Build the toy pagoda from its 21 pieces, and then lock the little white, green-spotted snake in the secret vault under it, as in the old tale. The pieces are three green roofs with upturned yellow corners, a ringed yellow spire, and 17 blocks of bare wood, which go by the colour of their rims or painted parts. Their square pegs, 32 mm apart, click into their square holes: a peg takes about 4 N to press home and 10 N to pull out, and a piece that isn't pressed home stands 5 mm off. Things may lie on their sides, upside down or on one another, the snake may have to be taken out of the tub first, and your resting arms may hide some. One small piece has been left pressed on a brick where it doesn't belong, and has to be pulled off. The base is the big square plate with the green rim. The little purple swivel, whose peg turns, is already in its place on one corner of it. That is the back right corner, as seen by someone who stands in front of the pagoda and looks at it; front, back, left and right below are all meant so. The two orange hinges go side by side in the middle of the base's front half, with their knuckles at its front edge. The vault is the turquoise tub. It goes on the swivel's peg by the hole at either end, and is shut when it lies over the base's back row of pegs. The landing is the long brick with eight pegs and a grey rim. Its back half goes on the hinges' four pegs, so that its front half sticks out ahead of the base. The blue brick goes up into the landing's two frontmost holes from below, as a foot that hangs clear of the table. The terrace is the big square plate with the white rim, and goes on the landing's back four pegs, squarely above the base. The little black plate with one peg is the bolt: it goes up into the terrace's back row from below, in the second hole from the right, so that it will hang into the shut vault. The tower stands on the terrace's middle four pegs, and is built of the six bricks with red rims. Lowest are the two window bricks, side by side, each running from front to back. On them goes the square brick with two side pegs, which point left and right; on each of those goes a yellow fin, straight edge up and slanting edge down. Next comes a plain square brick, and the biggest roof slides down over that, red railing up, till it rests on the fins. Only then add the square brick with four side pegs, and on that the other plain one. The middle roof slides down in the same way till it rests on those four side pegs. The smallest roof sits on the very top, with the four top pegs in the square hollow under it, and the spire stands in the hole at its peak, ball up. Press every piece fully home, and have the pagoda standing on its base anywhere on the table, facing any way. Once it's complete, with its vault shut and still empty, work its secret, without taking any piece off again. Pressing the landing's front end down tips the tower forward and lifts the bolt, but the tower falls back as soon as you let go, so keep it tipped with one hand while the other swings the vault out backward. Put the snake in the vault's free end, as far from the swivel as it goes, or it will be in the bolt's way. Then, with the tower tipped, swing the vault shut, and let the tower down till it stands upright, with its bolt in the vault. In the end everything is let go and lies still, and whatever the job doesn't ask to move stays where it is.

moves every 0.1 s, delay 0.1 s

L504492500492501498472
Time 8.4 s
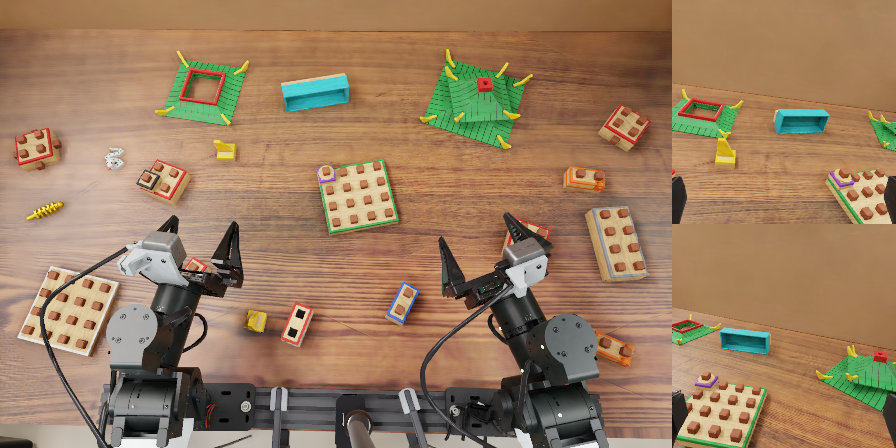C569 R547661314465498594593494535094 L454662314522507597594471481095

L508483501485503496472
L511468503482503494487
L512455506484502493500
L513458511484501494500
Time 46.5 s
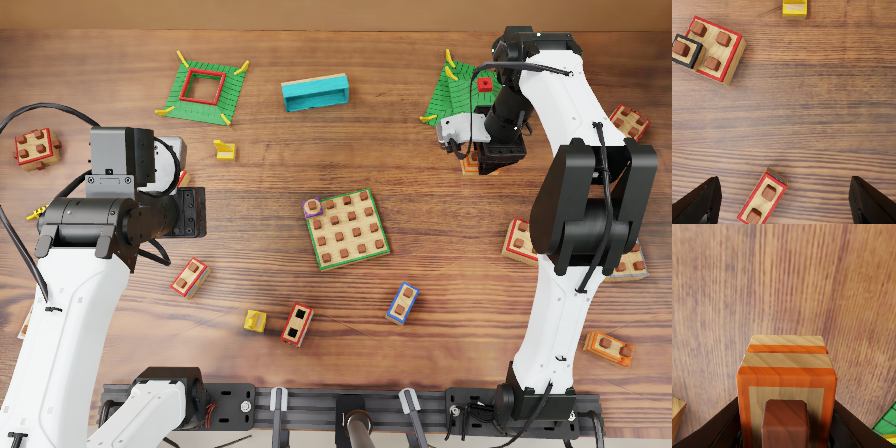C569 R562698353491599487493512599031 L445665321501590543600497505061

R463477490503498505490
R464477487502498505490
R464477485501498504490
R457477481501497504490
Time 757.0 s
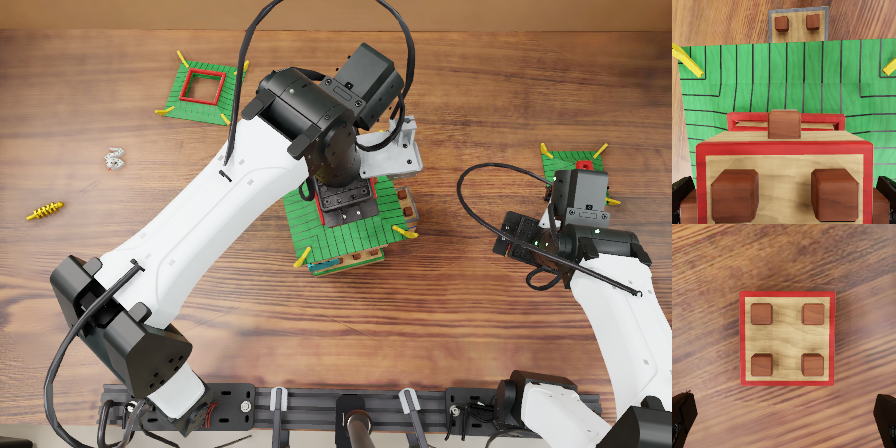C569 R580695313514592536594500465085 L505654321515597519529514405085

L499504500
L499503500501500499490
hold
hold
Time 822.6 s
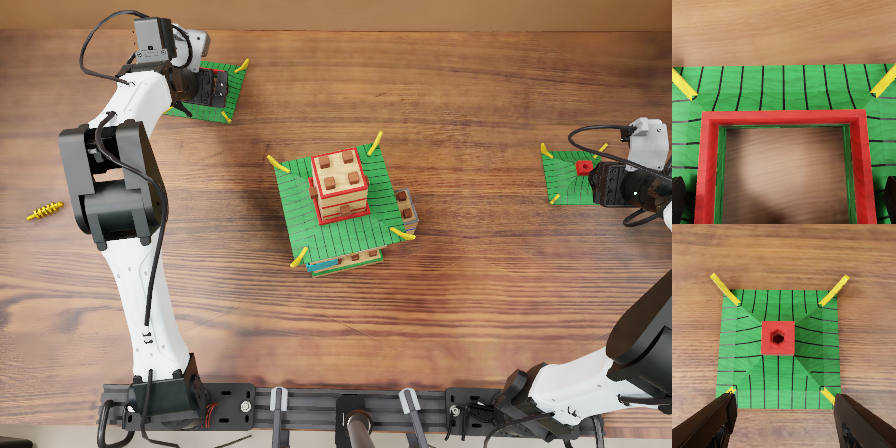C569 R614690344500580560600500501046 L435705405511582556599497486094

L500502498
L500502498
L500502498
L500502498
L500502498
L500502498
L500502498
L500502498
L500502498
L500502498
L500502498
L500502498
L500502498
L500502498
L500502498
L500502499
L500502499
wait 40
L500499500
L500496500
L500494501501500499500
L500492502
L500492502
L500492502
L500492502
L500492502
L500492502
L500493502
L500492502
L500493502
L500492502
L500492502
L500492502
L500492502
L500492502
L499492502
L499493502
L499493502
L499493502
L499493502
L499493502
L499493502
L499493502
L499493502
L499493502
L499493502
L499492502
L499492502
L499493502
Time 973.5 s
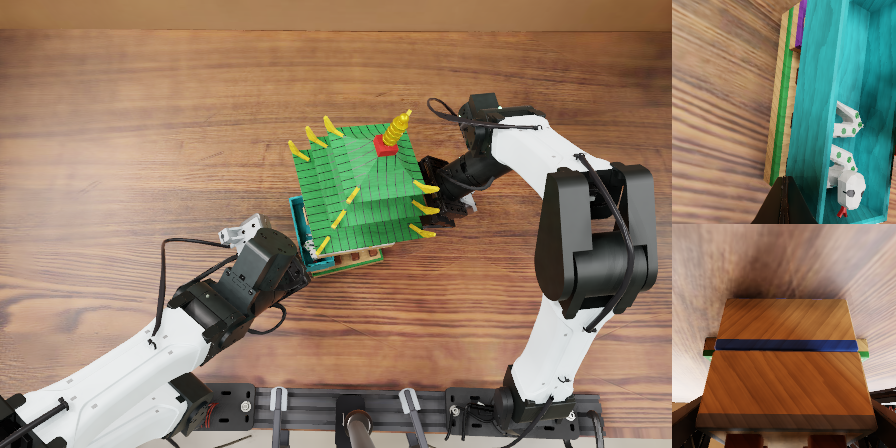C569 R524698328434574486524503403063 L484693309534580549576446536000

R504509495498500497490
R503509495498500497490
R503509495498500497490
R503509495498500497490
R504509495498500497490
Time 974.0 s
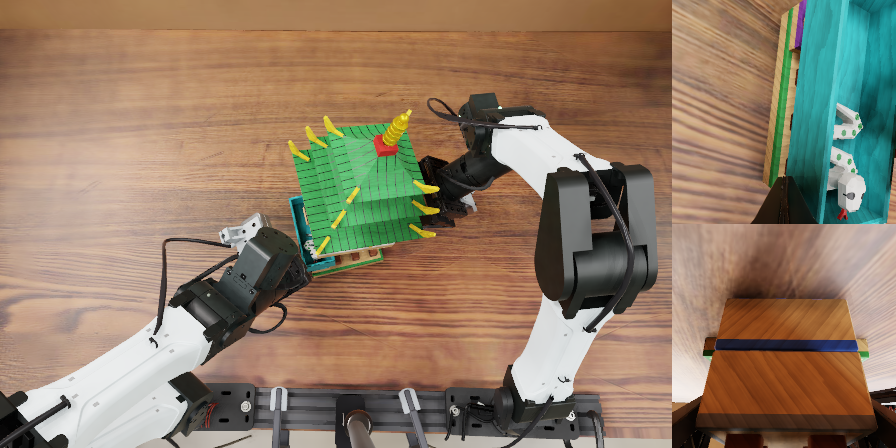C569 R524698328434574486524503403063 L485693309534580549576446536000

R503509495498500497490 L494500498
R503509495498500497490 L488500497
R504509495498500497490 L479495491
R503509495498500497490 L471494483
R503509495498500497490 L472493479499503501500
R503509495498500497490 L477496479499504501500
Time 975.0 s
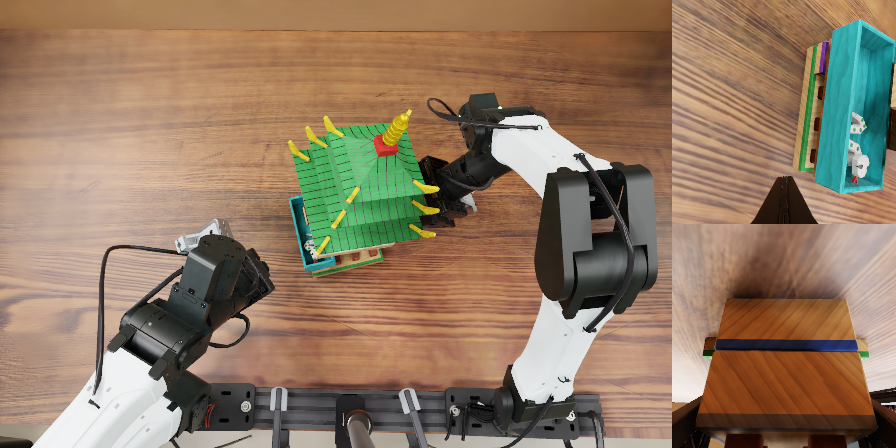C569 R524698328434574486524503403063 L472684305533577554574443536000

R503507495499500493490 L499511491496504501500
R503506495499500491490 L499510492497503501500
R502505495500500490490 L499510493497503501500
R501504495500501488490 L499510493497503501500
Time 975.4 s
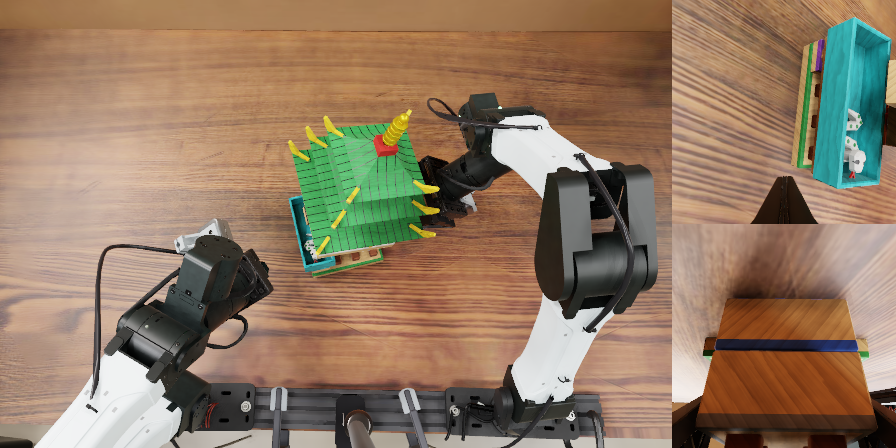C569 R524698328434574486524502403063 L472684305534577554574443535000

R501503495501501487490 L499510493497503501500
R501502495501501487490 L499510493497502500500
R500501496501501488490 L499510493497502500500
R499500496501500488490 L499510493497502500500
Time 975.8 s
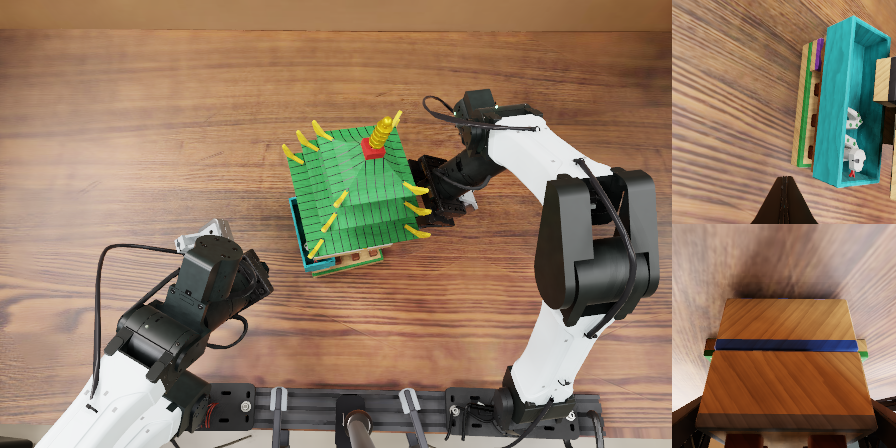C569 R524697328439578487523502403063 L472684304534577553575443535000

R499499497501500489490 L498510493497502501500
R499498498502500490490 L498510493497502501500
R498498499502500491490 L498510494497501501500
R497496499502501491490 L498509494497501500500
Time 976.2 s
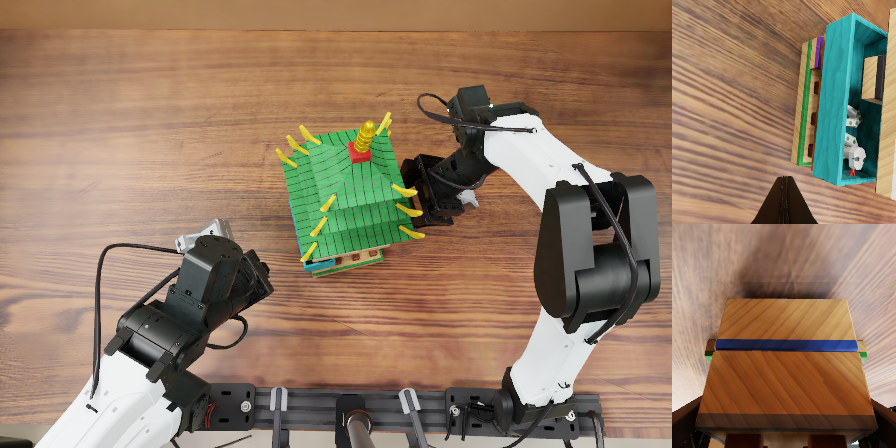C569 R524696328444582489524502403063 L472684304535577553575443534000

R497496499502501492490 L498509494497501500500
R498496500502501492490 L498509494497501501500
R498497499502501493490 L498510494497501501500
R498497500502501494490 L498509494497501501500
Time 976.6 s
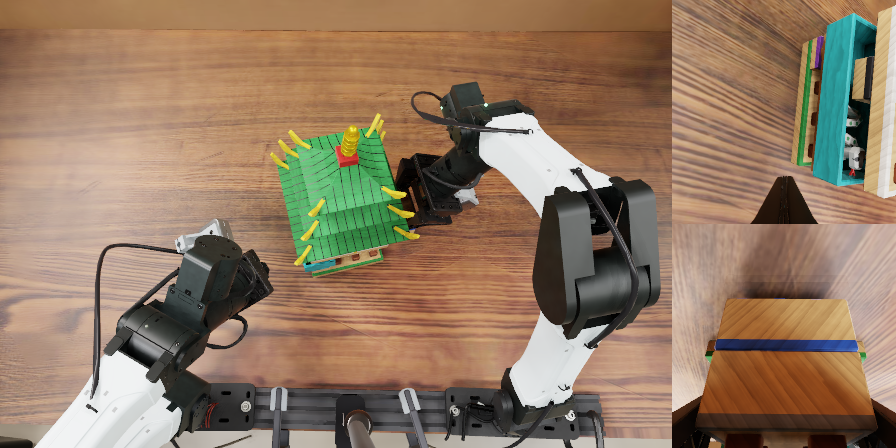C569 R523696328449586490524502403063 L472684304535577553575443534000

R499498499501501495490 L498509494497501501500
R499499499501500496490 L499509494497501501500
R499499499500500497490 L499509494497501501500
R499499499500500497490 L498509494497501500500
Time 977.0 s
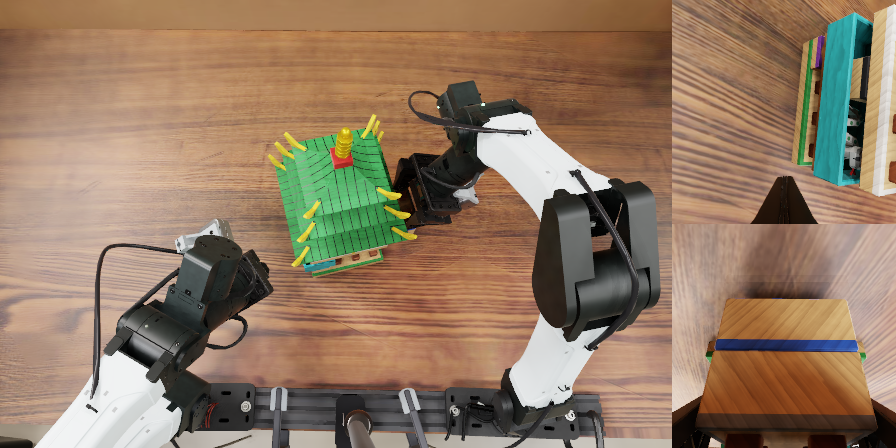C569 R523695328451587490524502403063 L472684304535578553575443534000

R499499500501500497490 L498509494497501500500
R499499500501500497490 L499509494497501500500
R499499500501500497490 L499509494497501501500
R499499500501500497490 L499509494497501501500
R499499500501500497490 L498509494497501501500
R499499500501500497490 L498509494
R499499500501500497490 L499509494497501500500
R499499499501500497490 L499509494
R499499500501500497490 L499509494
R499499499501500497490 L499509494
R499499499501500497490 L499509494
R499499499500500497490 L499509494
R499499499500500497490 L498509495
R499499500501500497490 L499507496
R499499500501500497490 L499504498
R499499500501501497490 L499502498
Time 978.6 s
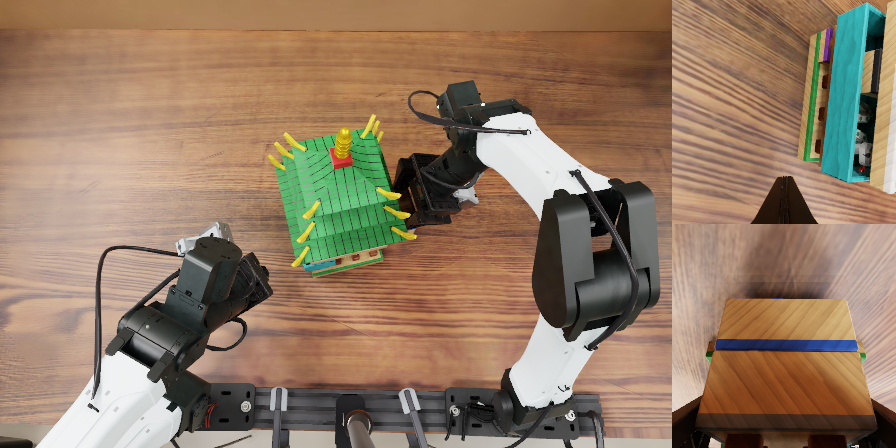C569 R523695328451587490524502403063 L472686303535579551575444535000

L499503498
R499499499501500497490 L499502498
R499499499500500497490 L499502499
R499499499500500497490 L499502499
R499499500501501497490 L499502499
R499499500501501497522 L486500496
R499499499501501497522 L472498492
R501495499500500497518 L472484493501502501540
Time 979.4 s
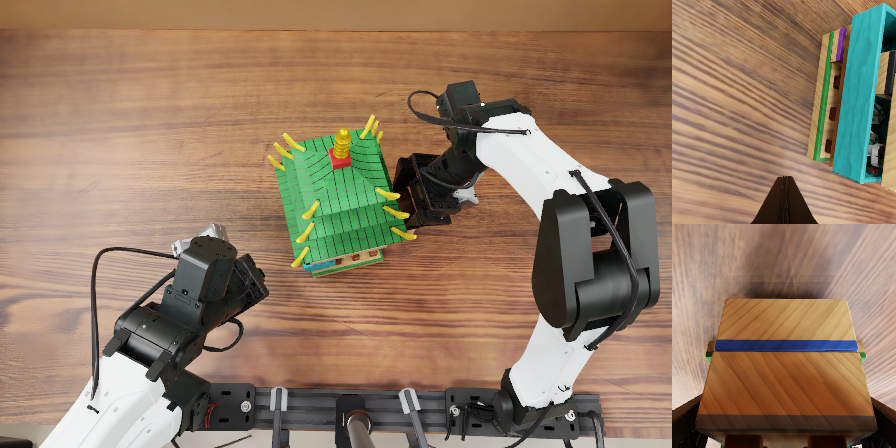C569 R523695328452587490524502403075 L468687302533580550574446539000

R506492501 L482470495503506500540
R509488505502500498500 L489458500504508500540
R513478510504501498500 L491446504508507499521
R517469513506500499500 L491445502508507499511
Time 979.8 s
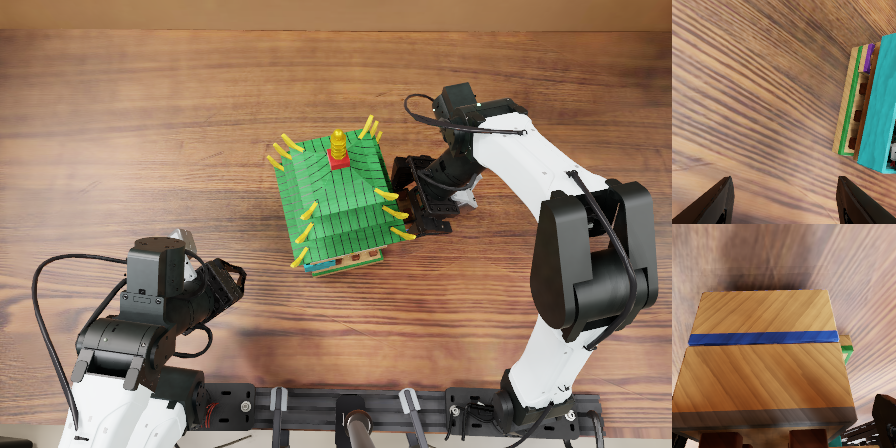C569 R523694325453587486524498403084 L459681299531583547574448543053

R525462518507500499500 L497460502507507499500
R531458520508500499500 L502474505507507499500
R530461520509499499500 L504486504504505499500
R532467519509498499500 L503489504503503499500
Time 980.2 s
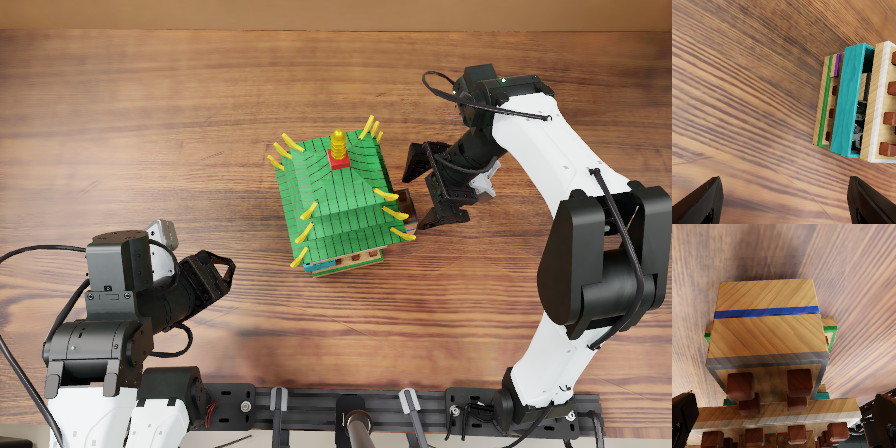C569 R529685327452587485522495403084 L457672298533580549575446538059

R532473517508498499500 L502489504503502500500
R531478517508498498500 L501489504503501500500
R528484514506498498500 L501489504
R520489510506498498500 L501489504
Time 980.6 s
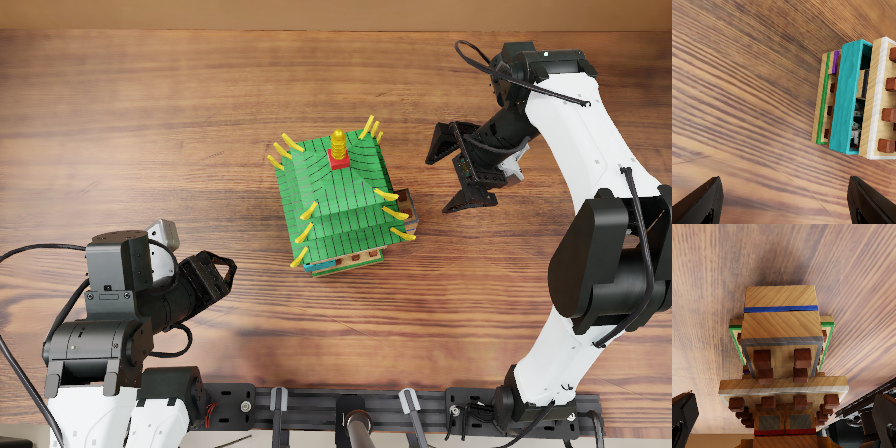C569 R537677330452587488522498402084 L457672298534580549575445537059

R518490509505498498500 L501489504
R518490508505498498500 L501489504
R519489509505499498500 L501489504
R518490508505499498500 L500491504
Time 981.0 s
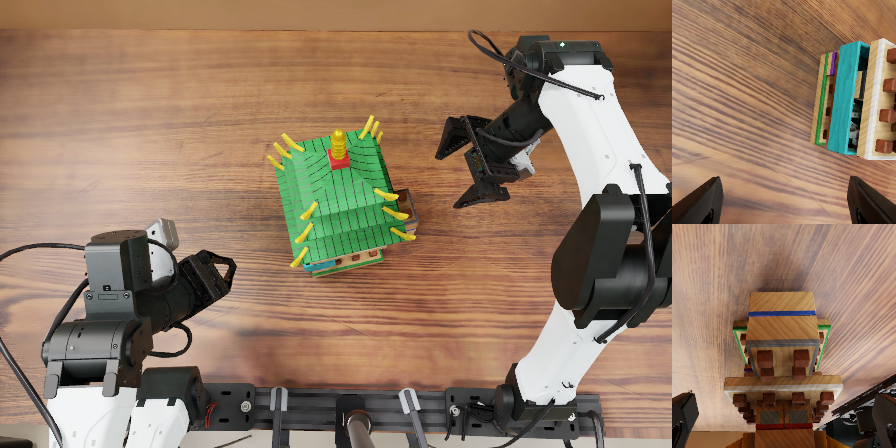C569 R540676331451587488523499403084 L457671299534580550575445536059

R517490507505499497500 L500495502
R517491506504499497500 L500498501
R517491506504499497500 L501498501
R516492507504499498500
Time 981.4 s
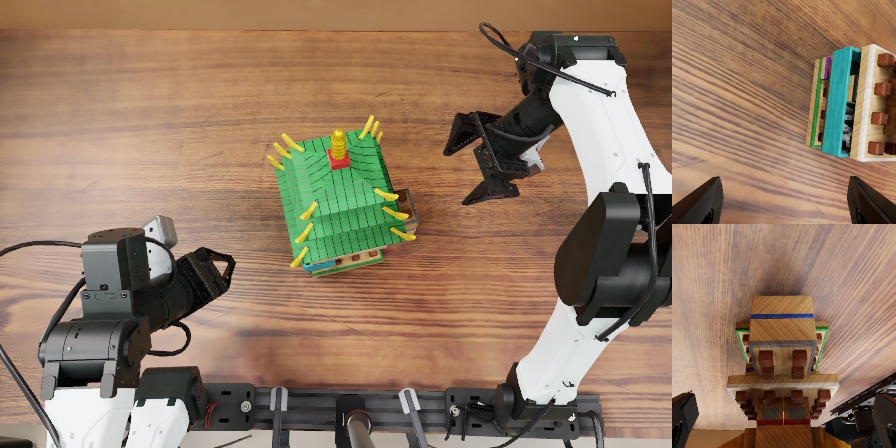C569 R543674332452587488523499403084 L457669299534579551575444536059

R513493506504499498500
R511494505504500498500
R509495504504500498500
R509495504504500498500
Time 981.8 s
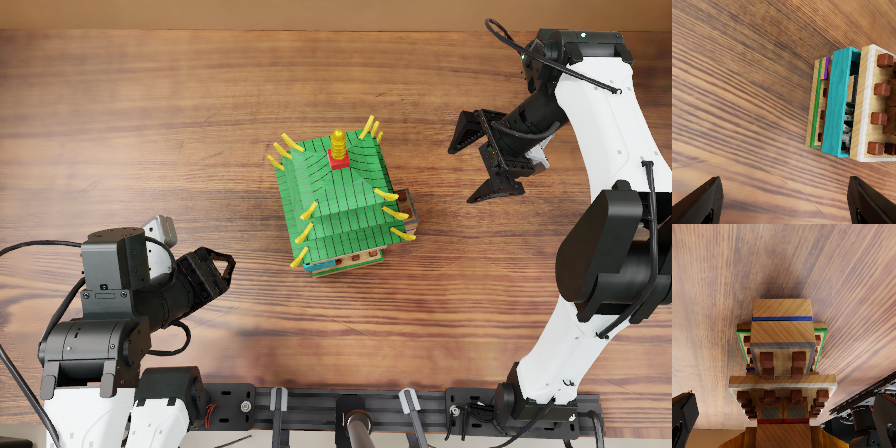C569 R545674332451587488524500403084 L457669299534579551575444536059

R509495504504500498500
R509495504504500498500
R509495504504500498500
R509495504504500498500
R508495504504500498500
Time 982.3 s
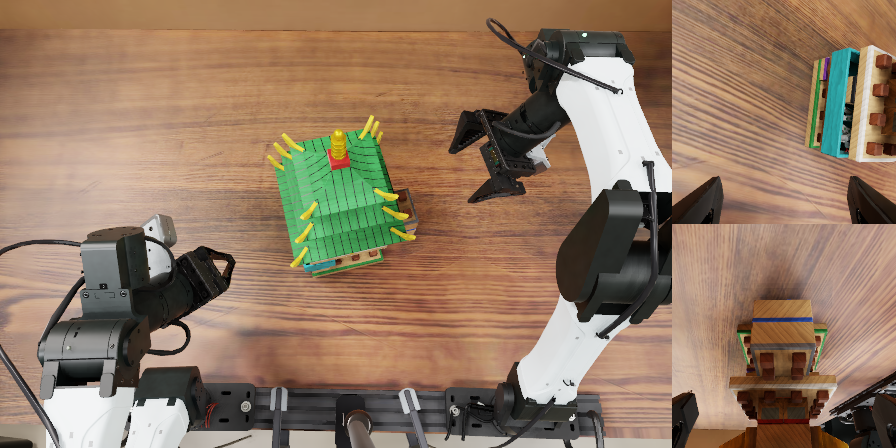C569 R545674332452587488524500403084 L457669299534579551575444536059

R505494503503500498500
R502495502503500498500
R501495502
R501495501
